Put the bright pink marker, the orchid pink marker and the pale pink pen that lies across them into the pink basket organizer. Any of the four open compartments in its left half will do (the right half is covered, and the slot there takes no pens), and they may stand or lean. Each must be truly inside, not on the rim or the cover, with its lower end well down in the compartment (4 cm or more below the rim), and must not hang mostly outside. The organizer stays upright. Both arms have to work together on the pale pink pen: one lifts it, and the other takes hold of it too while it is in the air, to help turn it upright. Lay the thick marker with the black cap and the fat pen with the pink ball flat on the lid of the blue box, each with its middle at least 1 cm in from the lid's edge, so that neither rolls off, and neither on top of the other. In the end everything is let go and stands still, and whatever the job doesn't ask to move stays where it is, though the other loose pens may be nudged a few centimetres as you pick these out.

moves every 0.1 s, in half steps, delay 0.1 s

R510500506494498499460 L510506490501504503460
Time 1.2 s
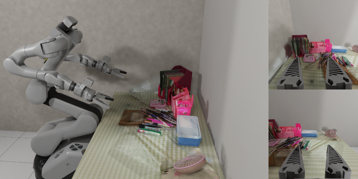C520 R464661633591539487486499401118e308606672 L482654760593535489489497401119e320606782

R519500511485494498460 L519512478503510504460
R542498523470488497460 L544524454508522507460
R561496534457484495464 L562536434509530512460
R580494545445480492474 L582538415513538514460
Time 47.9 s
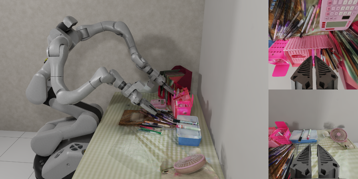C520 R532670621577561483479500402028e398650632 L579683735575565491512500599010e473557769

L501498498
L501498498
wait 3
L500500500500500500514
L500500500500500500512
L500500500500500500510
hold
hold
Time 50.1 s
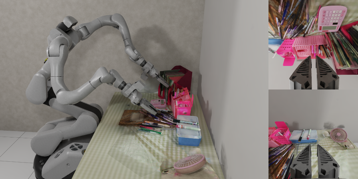C520 R532670621577561483479500402028e398650632 L565666736575565491512500599020e466542780

L479466504
L492482502
L499494502e496500511
L500498504e499504511
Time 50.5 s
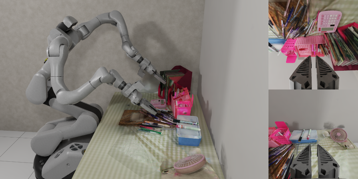C520 R532670621577561483479500402028e398650632 L561661736575565491512500599020e463538783

L498504503
L499504502
hold
hold
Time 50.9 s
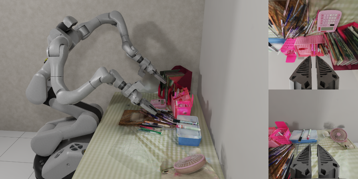C520 R532670621577561483479500402028e398650632 L561661737575565491512500599020e463538785

hold
hold
hold
hold
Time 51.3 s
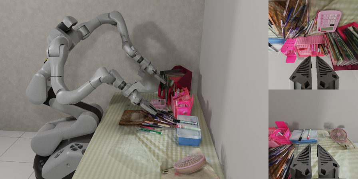C520 R532670621577561483479500402028e398650632 L561661737575565491512500599020e463538785

hold
hold
hold
hold
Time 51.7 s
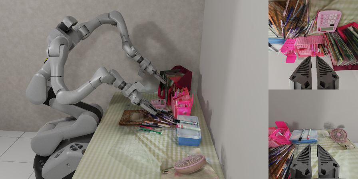C520 R532670621577561483479500402028e398650632 L561661737575565491512500599020e463538785

hold
hold
hold
